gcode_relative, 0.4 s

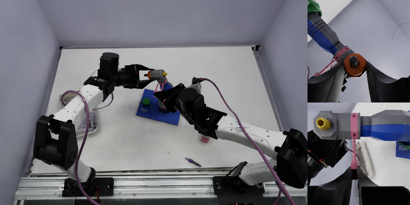R 304 15 230, 82 46 -32, -11 -42 -90, 10. L 384 48 249, 47 -77 -44, 76 8 65, 38. Camera -155 47 969, 50 -1 -87, -1 -100 1

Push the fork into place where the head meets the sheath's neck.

T1 G91 G1 X2.9 Y-1.3 Z-0.5 A0.0 B0.0 C0.0 S0.0
T2 G91 G1 X0.0 Y0.0 Z0.0 A0.0 B0.0 C0.0 S0.0
